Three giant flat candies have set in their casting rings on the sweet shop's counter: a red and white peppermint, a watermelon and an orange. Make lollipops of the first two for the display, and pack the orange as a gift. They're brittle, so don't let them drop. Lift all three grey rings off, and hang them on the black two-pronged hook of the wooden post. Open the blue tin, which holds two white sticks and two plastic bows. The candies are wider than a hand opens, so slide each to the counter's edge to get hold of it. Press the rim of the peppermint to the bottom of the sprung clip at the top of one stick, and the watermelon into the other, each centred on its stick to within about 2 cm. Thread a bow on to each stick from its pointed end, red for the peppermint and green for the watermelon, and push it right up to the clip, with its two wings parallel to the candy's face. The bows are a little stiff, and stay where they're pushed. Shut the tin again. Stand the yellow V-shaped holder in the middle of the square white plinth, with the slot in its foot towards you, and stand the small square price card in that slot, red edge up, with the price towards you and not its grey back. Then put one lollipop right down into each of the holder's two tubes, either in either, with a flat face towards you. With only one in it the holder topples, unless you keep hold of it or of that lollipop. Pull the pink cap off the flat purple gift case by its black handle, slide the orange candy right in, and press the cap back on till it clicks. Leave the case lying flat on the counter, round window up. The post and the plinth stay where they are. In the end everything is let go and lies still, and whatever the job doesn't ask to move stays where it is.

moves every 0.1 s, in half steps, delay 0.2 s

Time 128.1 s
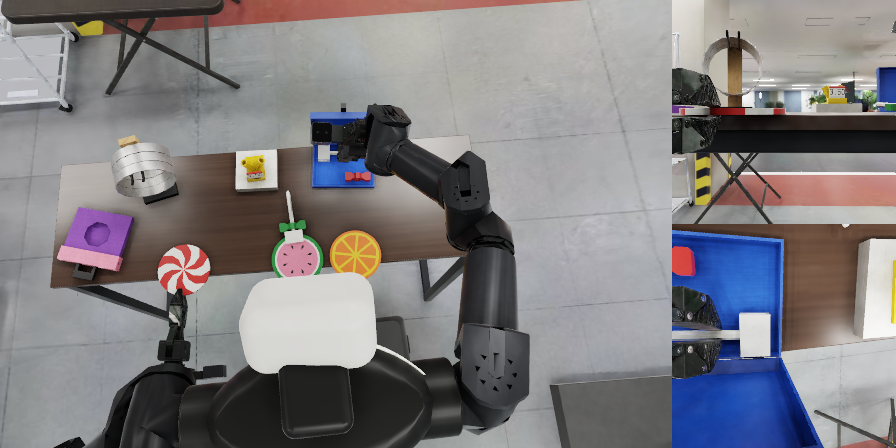C573 R494812393470593523500476597010e552711312 L395813301500500600500600500007e383734202

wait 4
R502476494 L508474503500504500494
R501452490 L515446505500510500494
R493440472500492500490 L532450511500516500494
R489444454500486500490 L551466518499520502494
R488458449500486500490 L552478516500518500494
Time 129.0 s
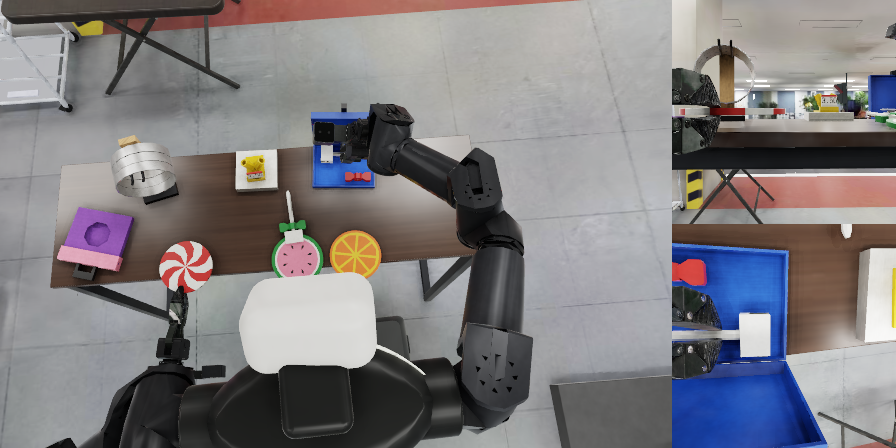C573 R497808390472593522500477597010e557708313 L399807302506500600500600500007e380729202

R487470445500486500490 L553482518500518500494
R488474437498486499490 L562484522500520500494
R491480442498488499490 L556484522500518500494
R491482442500486500490 L554488521500518500494
R491482433498486499490 L562488524500522500494
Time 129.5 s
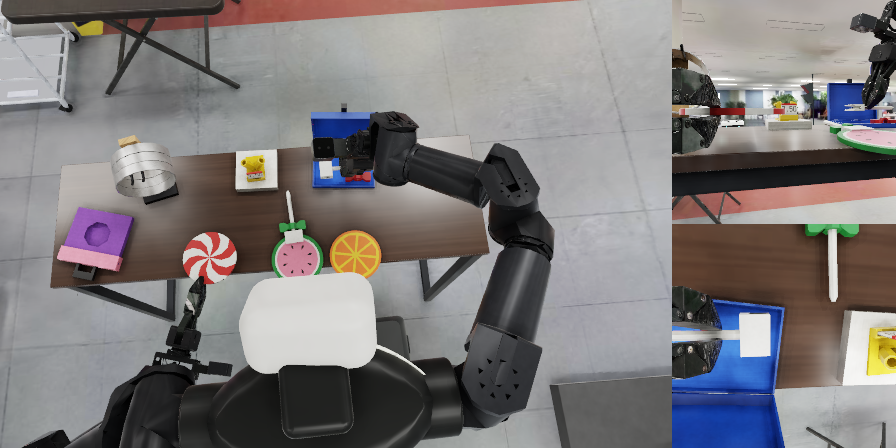C573 R496801376471594517489479597010e569701312 L413802307522501597500600499007e376727205

R491484442498488499490 L554488521502518501494
R489484452500488500490e524500491 L552486520502518501494
R493486453500488500490e523502489 L562490522501522498494
R490488454497490501490 L556488522501518498494
R490488456497490501490 L549490523500516500494
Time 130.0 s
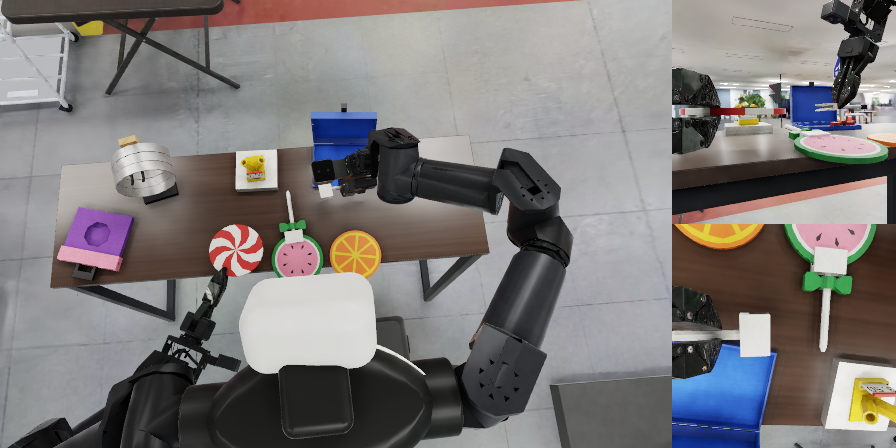C573 R496799362472595512479481596010e576699310 L429799312539501592500600499007e375728209

R494486458500490500490 L559490520500520500494
R494486458500488500490 L554488521502518501494
R492486461500488500490 L546490520502516501494
R495490479500494500490 L526496511500510500494
R494490485500494500490 L519496511500510500494
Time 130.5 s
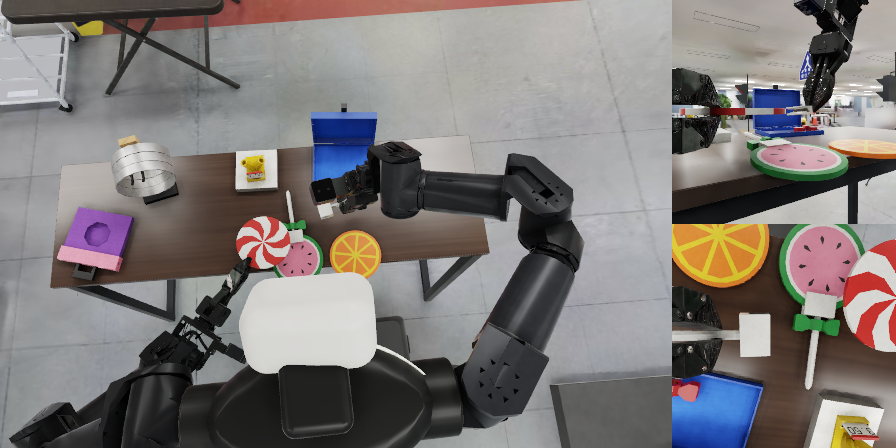C573 R495798350471595508471483594010e580698308 L443797317554500584500600500007e376731215

R496490488500494500490 L525498509500512500494
R493490489 L516496510500508500494
R495490490500494500490 L514498507500508500494
R496490488500494500490 L515500505500508500494
R494490494 L509500505
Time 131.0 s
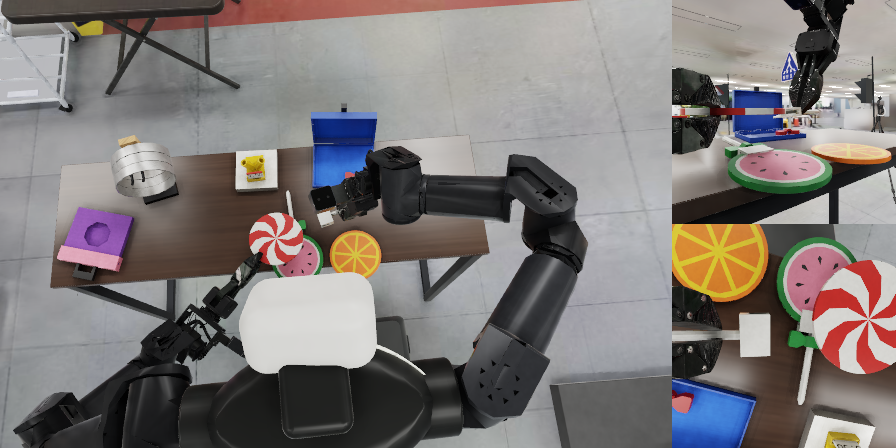C573 R495797346472596506467485593010e581697308 L449795319561500579500600500007e376732218

R494492494502496501490 L508500503499506502494
R495492490500494500490 L509500503499508502494
R495492490 L504498506500506500494
R494492498 L507500505500506500494
R495492502 L509500503500508500494
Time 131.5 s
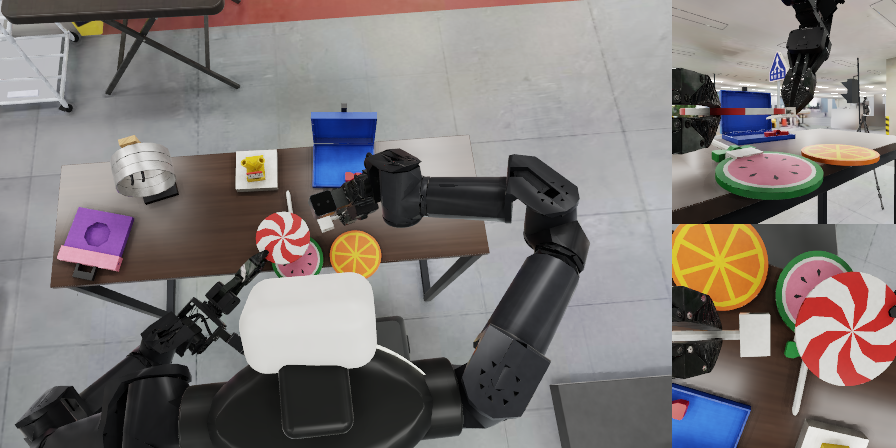C573 R495797342472596504463486592010e581696308 L453794320567500575500600500007e376733221

R495492502 L507498505500506500494
R495492502
R495494502
R497496503
R497496501
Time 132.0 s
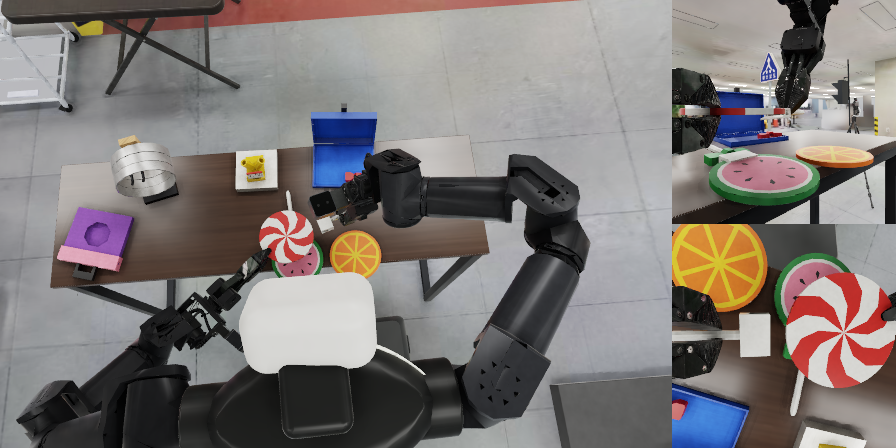C573 R495796342472596504463486592010e581696308 L454794321570500572500600500007e376733223

hold
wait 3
R493500495507500505490
R486498491514500509490
R485502482514498509490
R484502484507498505490
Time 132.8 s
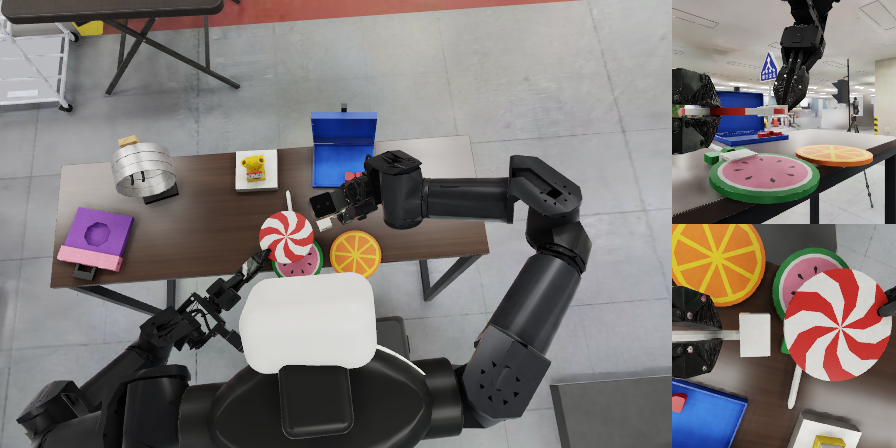C573 R494795343471595507463482591010e582696308 L454794321570500572500600500007e376733223

R484502486
R478500490
R479502488
R482502490
R482502492
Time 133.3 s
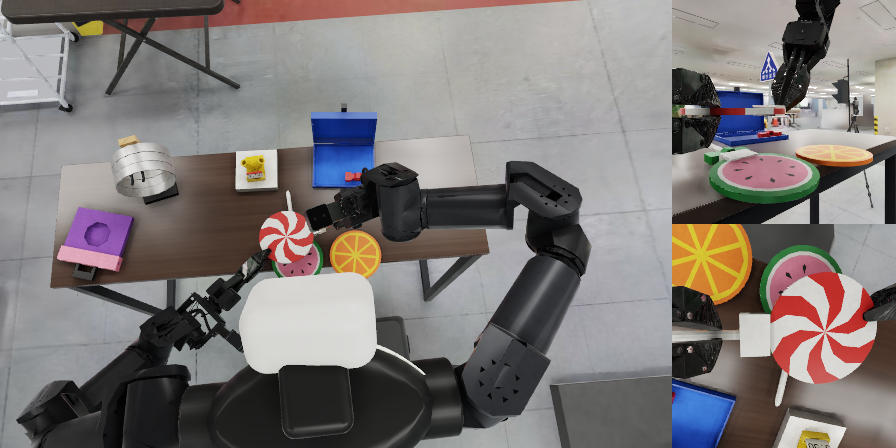C573 R490795340467594512463475590010e583698307 L454794321570500572500600500007e376733223

R480500491
R476498490
R471498486
R469498485
R470498483 L504498499
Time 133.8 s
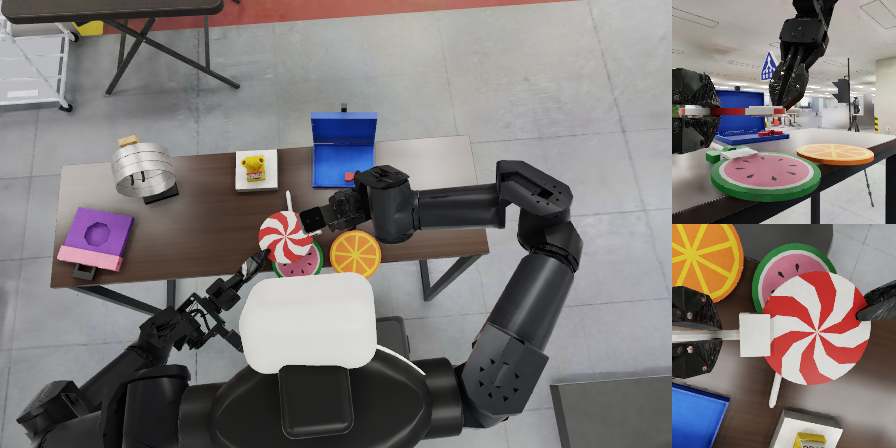C573 R488796339468594513464476590010e580699308 L454795321570500572500600500007e376733223

R476498485 L504498499
R482498490 L504498499
R482496490 L505498498
R488496492 L507496498
R494496494 L507496498
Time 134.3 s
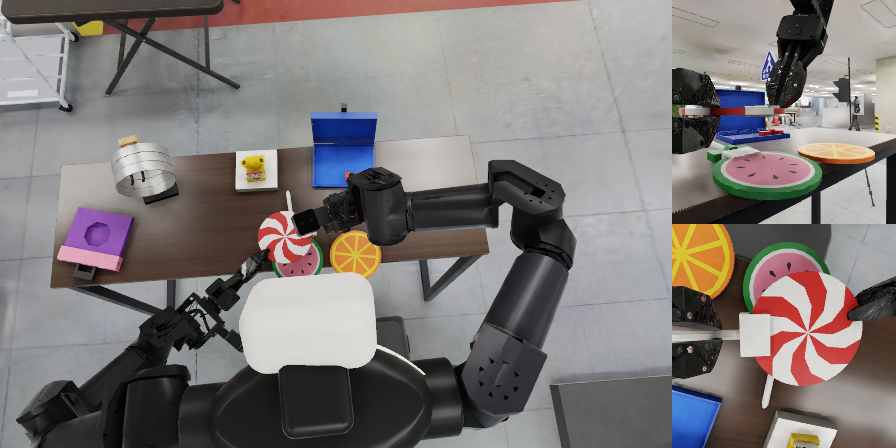C573 R485796338468594513464476590010e577700309 L453795321569501572500600500007e376733223

R499496496 L507496498
R503498497 L504498499
R503498497 L504500499
hold
hold
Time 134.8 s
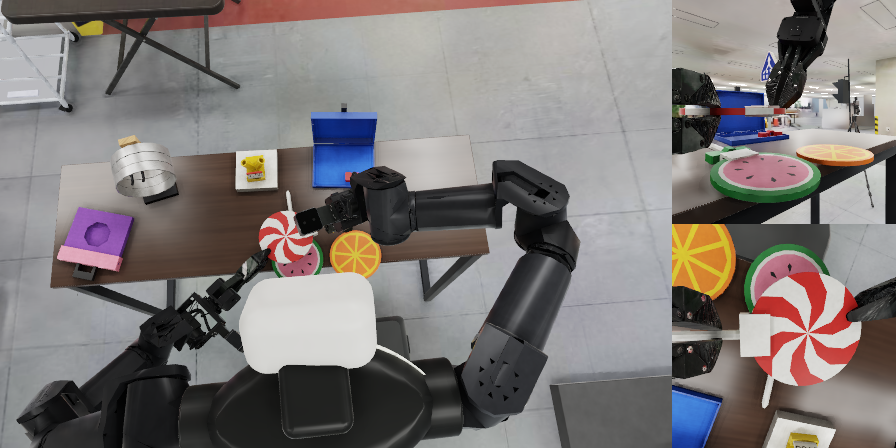C573 R485795338467594512464476590010e579700309 L454794321570500572500600500007e376733223

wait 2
R498500499499500502520
R498500499499500502520
R498500499500500500517
R502502501500500500509
hold
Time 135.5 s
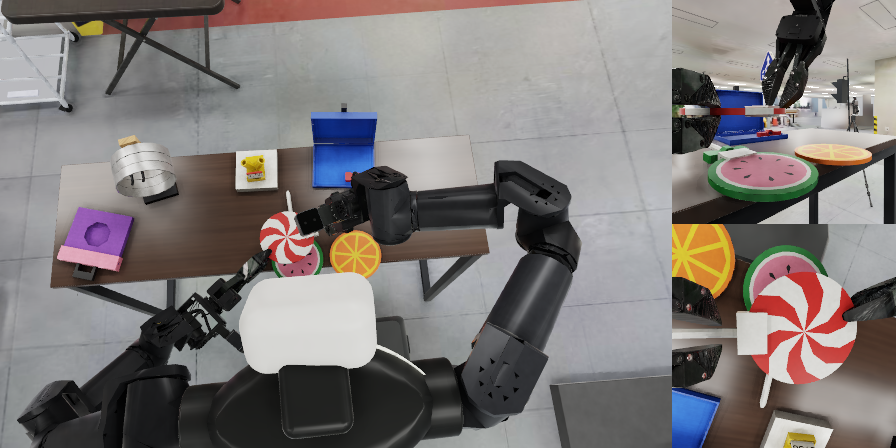C573 R485795338466593512463475590024e579700308 L454795321570500571500600500007e376733223

hold
R504502501
hold
R502478501500504500500
R502454501500508500500
R499446510502522507508
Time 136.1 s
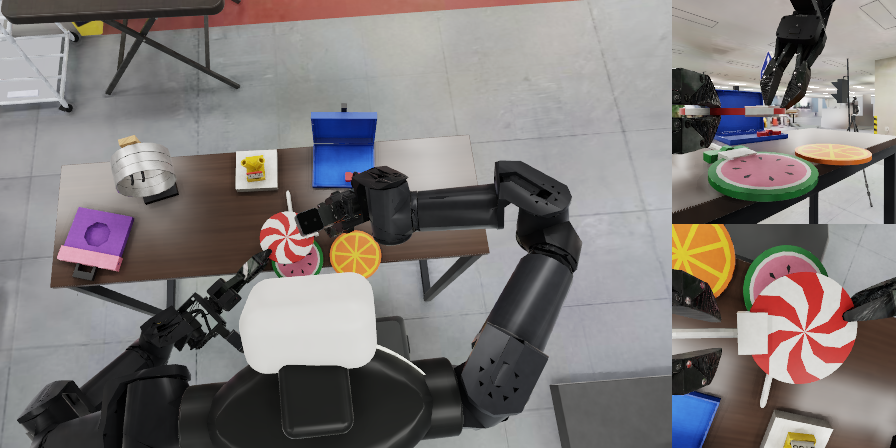C573 R486795338467593512464476590029e579700308 L454795321570500571500600500007e376733223

R500454517502534511508
R507470517501538511512
R507474522500536513509
R512484527498536512511
R517492531499538510508
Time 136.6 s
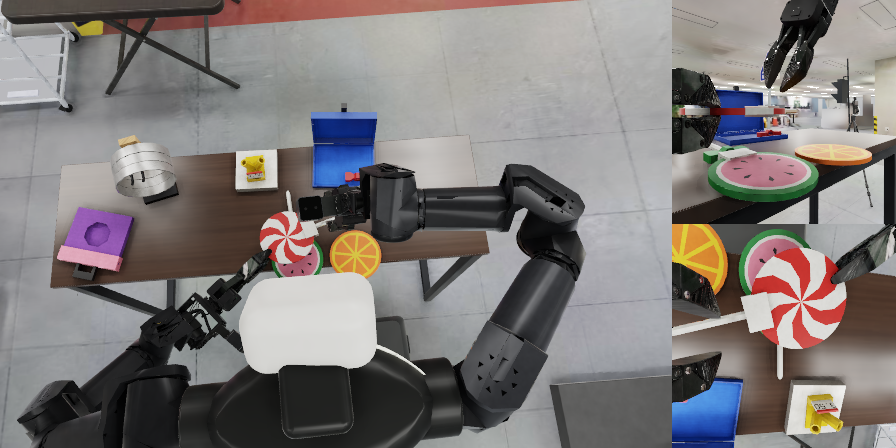C573 R487785341465591521489474596038e582703306 L454795321570500571500600500007e376733223

R516500533499540510511
R513504530498540512509
R515510531500540513512
R515514531500538513509
R514518526498538512511e495538479
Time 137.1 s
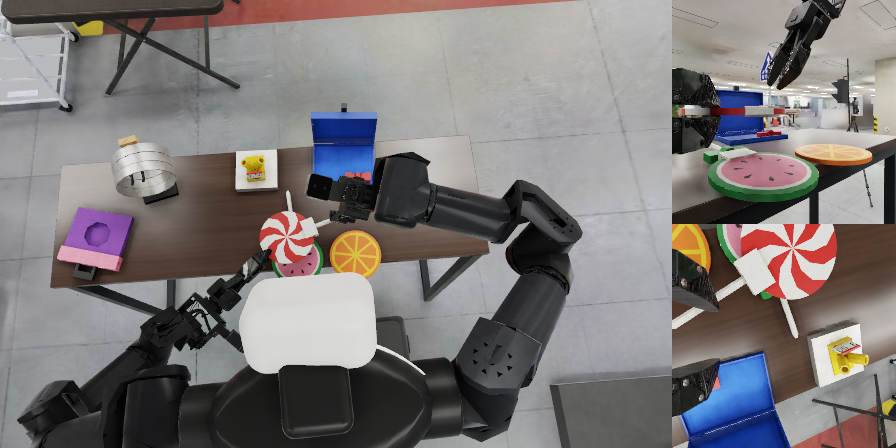C573 R492784350467588534525474593052e582715301 L454795321570500572500600500007e376733223

R514518526496540511508e496530482
R519518532498540512512
R515518529498540512509
R517524525498540512512
R512522525498538512508e496526480
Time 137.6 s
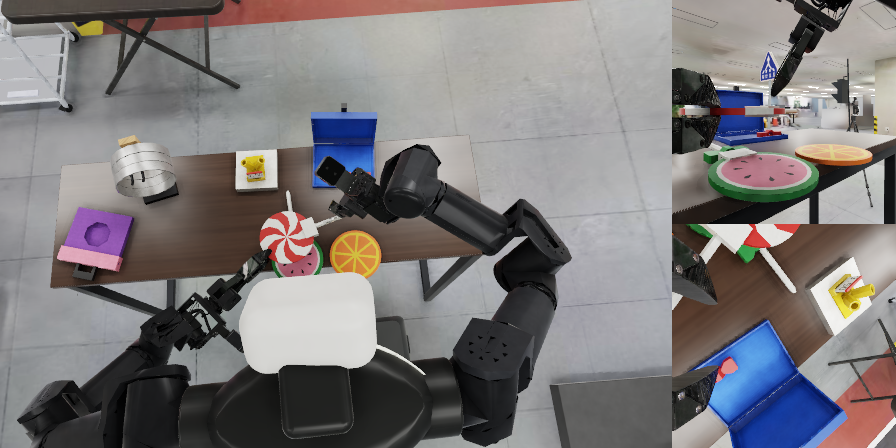C573 R496788358472585545559478578066e580726295 L454795321570500572500600500007e376733223

R515526524498538512506e496520482
R518524527499538510500
R516528522499540510500
R513524524499540510500
R512526519498538512500
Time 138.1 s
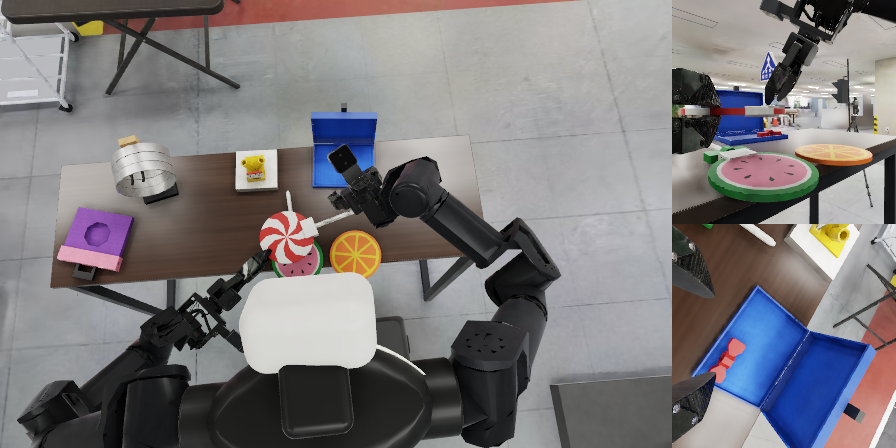C573 R501793365481583553584485552076e578734289 L454795321570500572500600500007e376733223

R515524524498538512500
R510518514497522508500
R507514511498520506500
R509512518500526506500
R506514513499524508500
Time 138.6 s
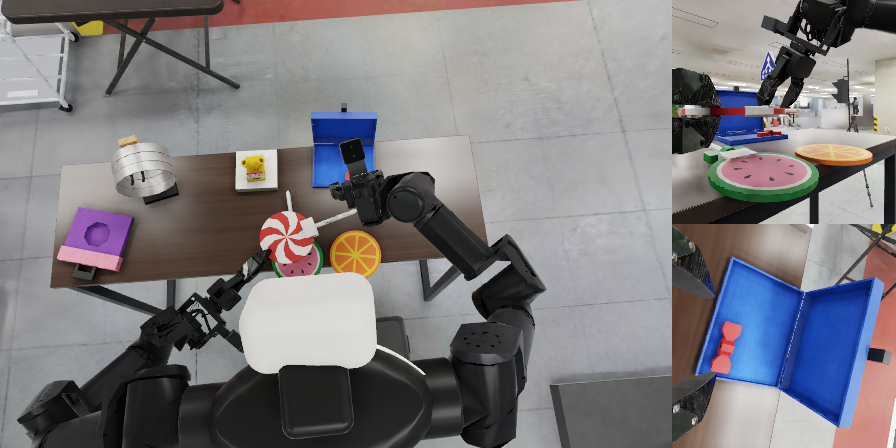C573 R504799370491582556596493526076e573741284 L454795321570500572500600500007e376733223

R506508508501514504500
R506506508501512503500
R505506510499514504500
R505508510499514504500
R506506513501516504500
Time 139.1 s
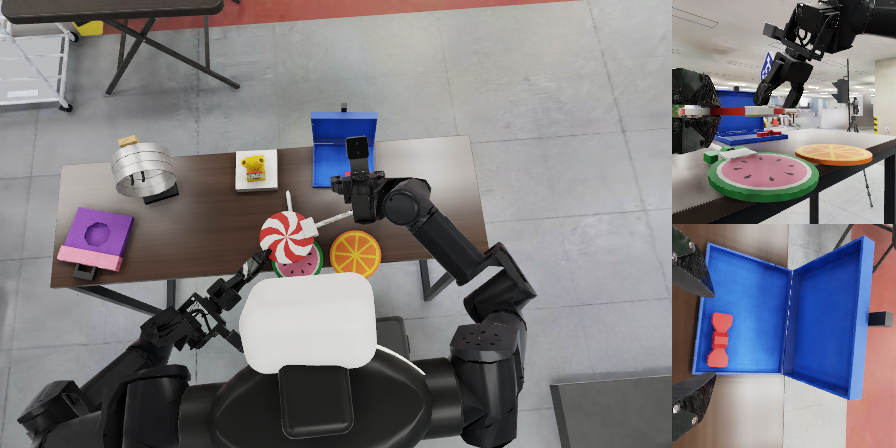C573 R506801373496582558599496512076e570743282 L454795321570500572500600500007e376733223

R505508510501516504500
R502506505499510504500
hold
hold
hold
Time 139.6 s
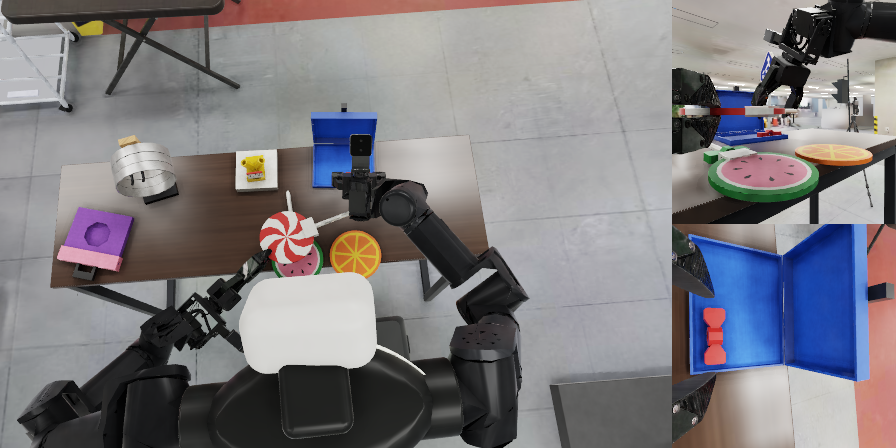C573 R507803375500582557600500500076e567745281 L454795321570500572500600500007e376733223

hold
R501506504
R500514506
R500518506
R497520503
R499516504
R499516504
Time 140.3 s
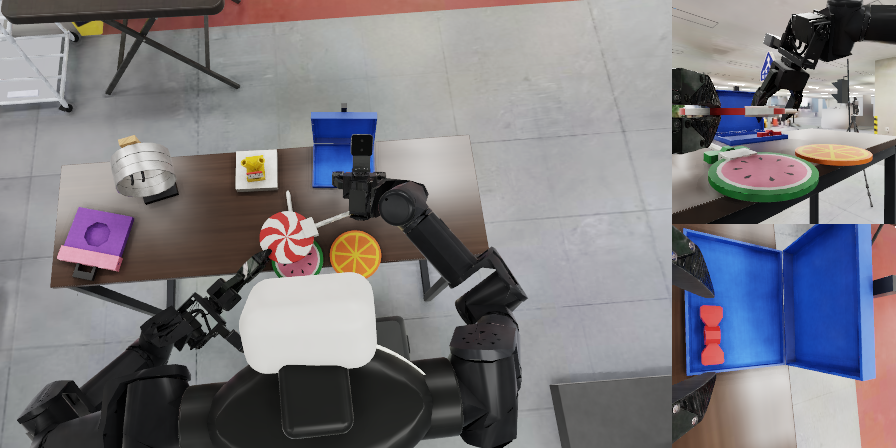C573 R507805376500582557600500499076e566745281 L454795321570500572500600500007e376733223

R499516504
R499516504
R497514503
R497512503
R497512503
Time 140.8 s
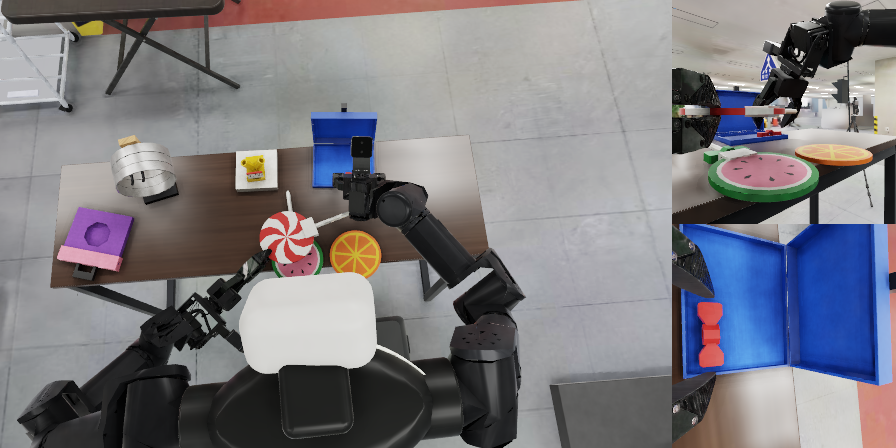C573 R507810377501582557600500499076e565746281 L454794321570500572500600500007e376733223

R499514504
R499508502500500500460
R498502499500500500460
R497500501500498500460
R498500499500498500460
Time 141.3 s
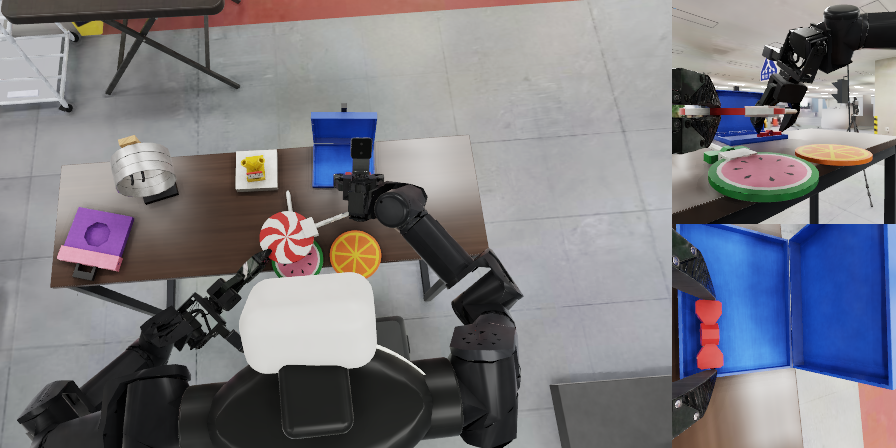C573 R507812378501582557600500499070e564746282 L454794321570500572500600500007e376733223

R500500500500500500460
R500500500500500500460
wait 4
R500476500500494500490
R500452500500490500490
R502436507504478499490
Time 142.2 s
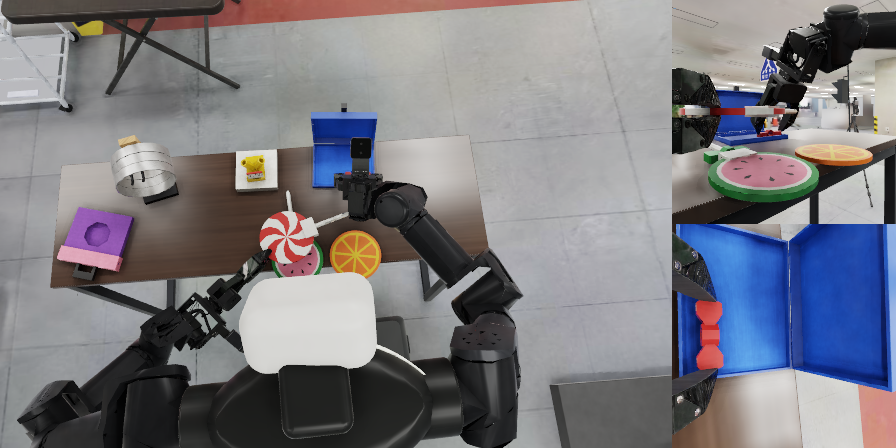C573 R507812378500582557600500500068e565745282 L454794321570500572500600500007e376733223

R501440504504464501490
R504444501503460499490
R504444501503462499490
R498442499503460499490
R503444499503460499490
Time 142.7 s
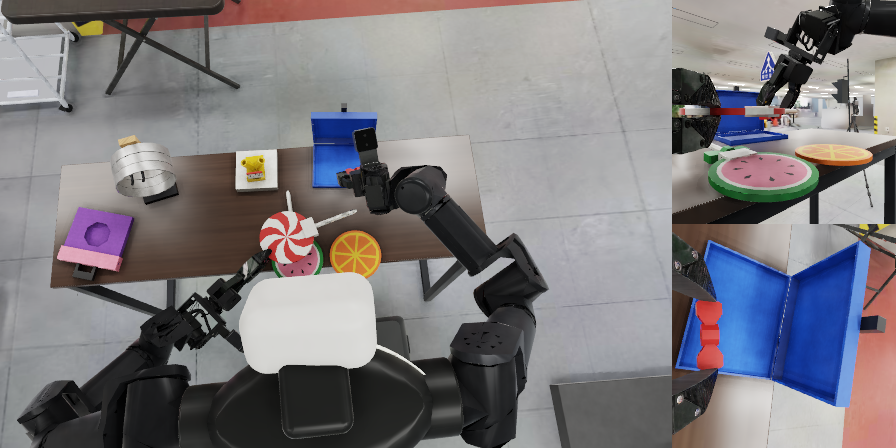C573 R507799377484582555596501527068e575738286 L454794321570500572500600500007e376733223

R503444497503460499490
R504446495501462498490
R502444494503462499490
R503444492503460499490
R505448487503460499490
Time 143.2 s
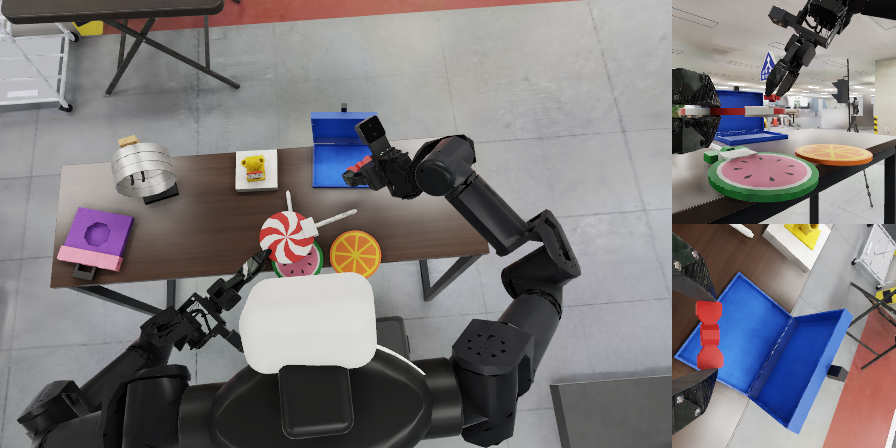C573 R506787374465582545580501560068e585725292 L454794321570500572500600500007e376733223

R503448486503460499490
R503454478503460499490
R504458472503460499490
R506484464503462499490
R504502459503462499490
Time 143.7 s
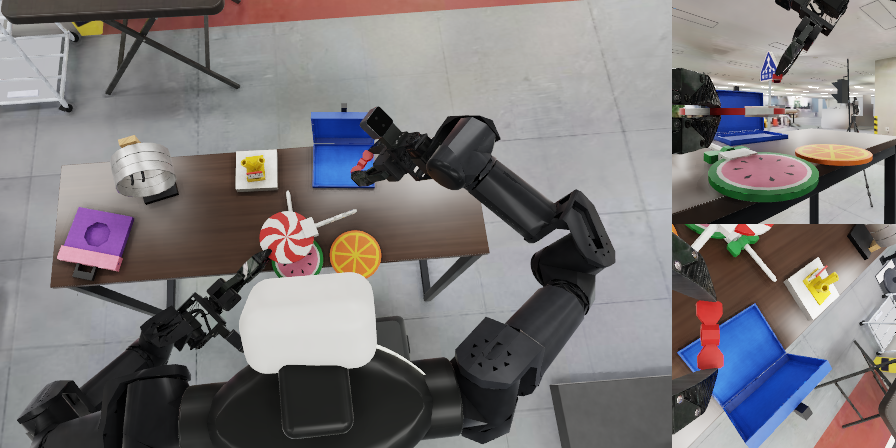C573 R507775368451582529553501585068e593712294 L454794321570500572500600500007e376733223

R505526455501460498490
R504534463501460498490
R507544468499460497490
R507546475498462499490
R506546477500462500490
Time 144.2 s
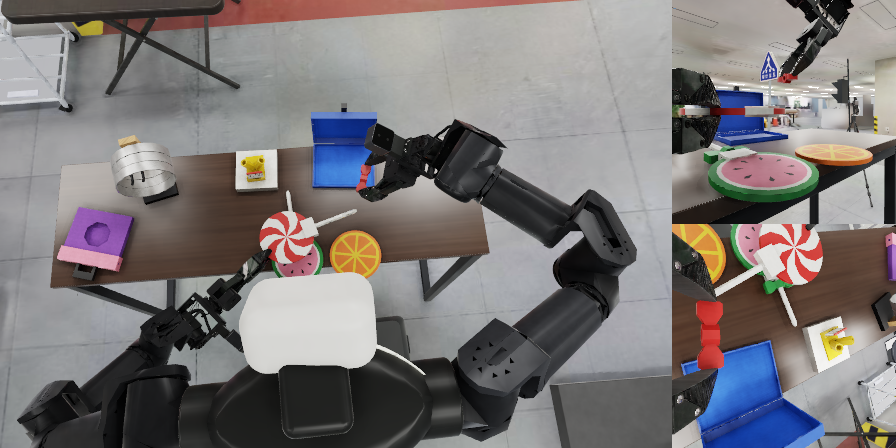C573 R507778358444582511518500598068e599706292 L454794321570500572500600500007e376733223

R504546476500462500490
R502530488498478499490
R503526492498482499490
R501526490500476500490
R502530488500478500490
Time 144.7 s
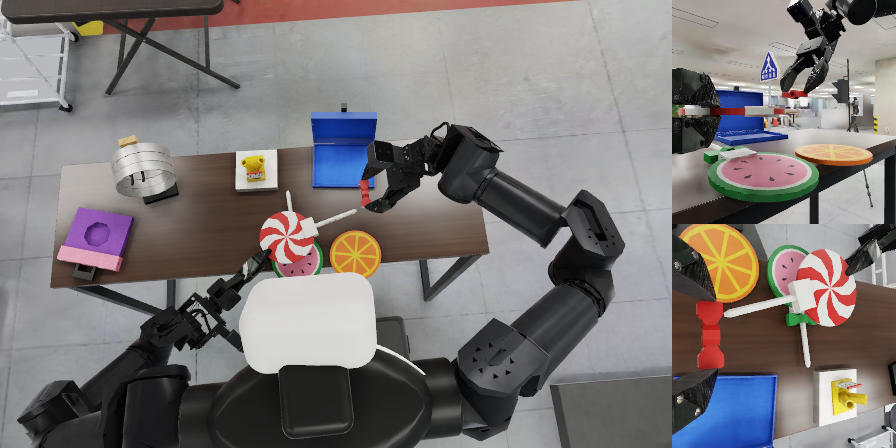C573 R508788353443582493488500599068e597708293 L454794321570500572500600500007e376733223

R503518492500488500490
R503516492501490498490
R501514492501486498490
R499514491500486500490
R499512496500488500490e489516502
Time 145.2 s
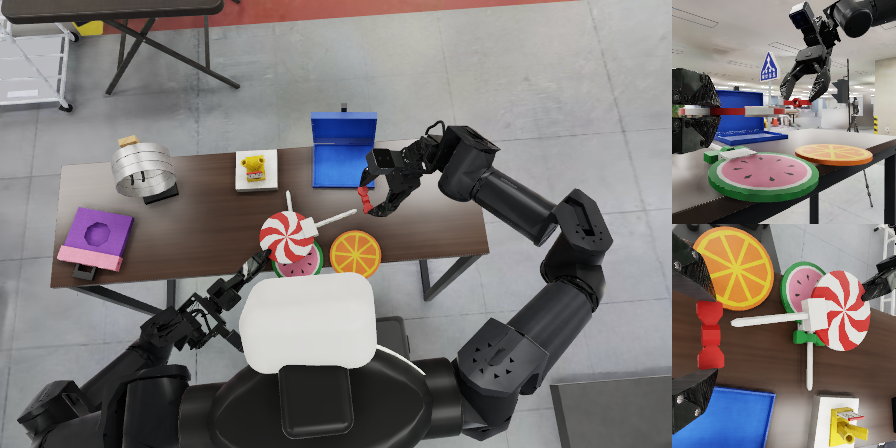C573 R509793350445582484473500596068e594710295 L454794321570500572500600500007e376733223

R502514494500488500490e489516502
R498512493499490502490
R501510496500494500490
R499506497
hold
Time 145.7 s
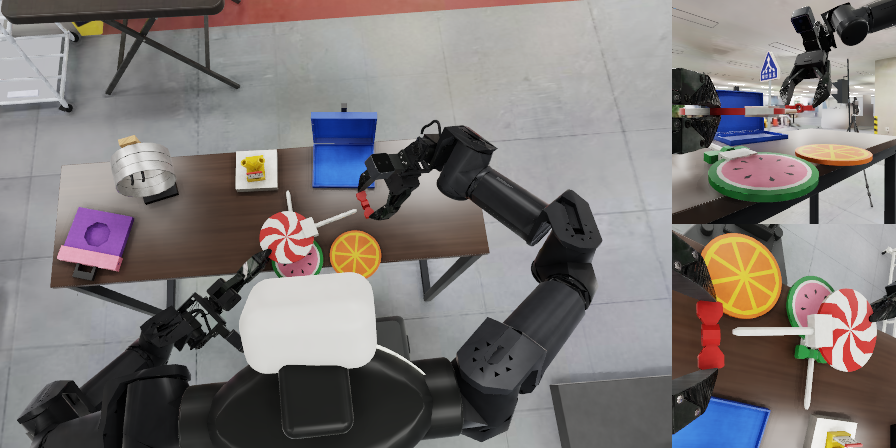C573 R509795348447582479463500593068e591712296 L454794321570500572500600500007e376733223

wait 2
R491504495499500502490
R485510488498502506490
R477508486
R473502486
R464496488
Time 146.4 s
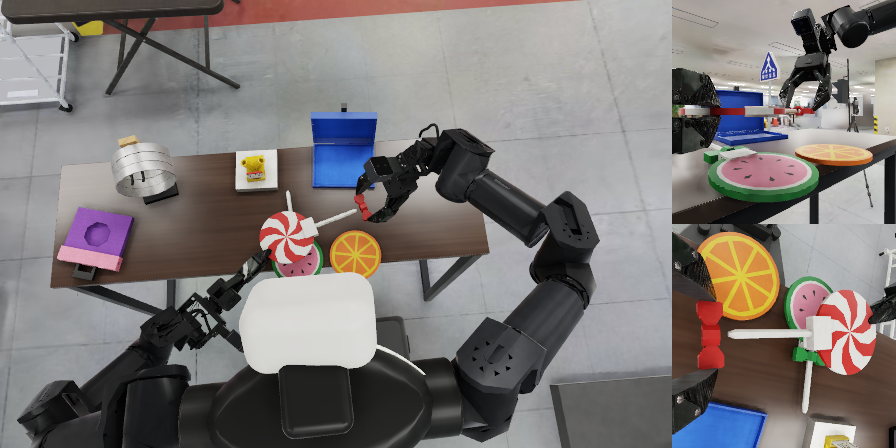C573 R508797347446581478463500593068e591713296 L454794321570500572500600500007e376733223

R462496487
R453498482
R443498476
R432496470
R436496471
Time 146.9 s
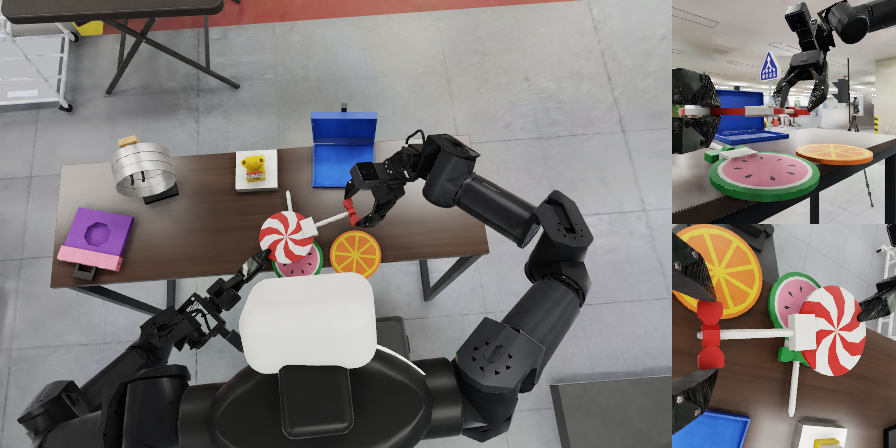C573 R501798344446581479464500593068e589715296 L454795321570500572500600500007e376733223

R458496481
R465496484
R467498486
R464496483
R471496486
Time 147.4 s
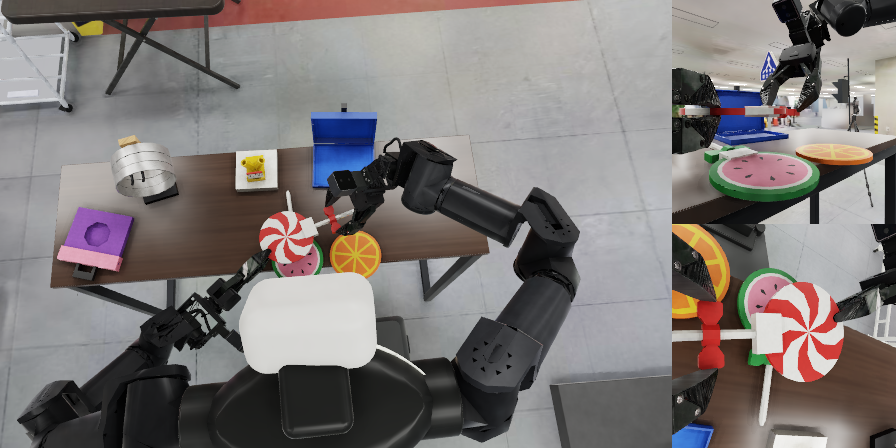C573 R488798339446581479464500593068e585717298 L454795321570500572500600500007e376733223

R474496489
R478498490
R484498492
R484498492
R482498492
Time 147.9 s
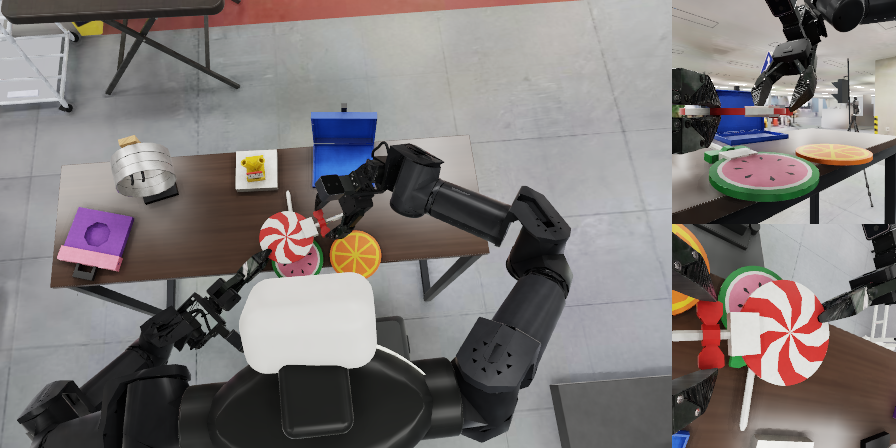C573 R482797337446581478463500593068e582718299 L454795321570500572500600500007e376733223

R484498492
R493496495
R497496497
R497496497
R497496497
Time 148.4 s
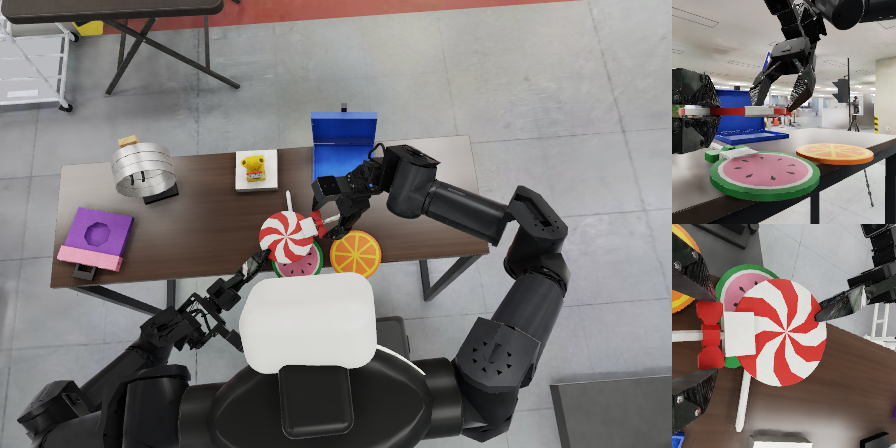C573 R481798336446581479464500593068e581718300 L454795321570500572500600500007e376733223

R497496497
R495496496e498508495
R495498496e497508497
R494498498
R496498499
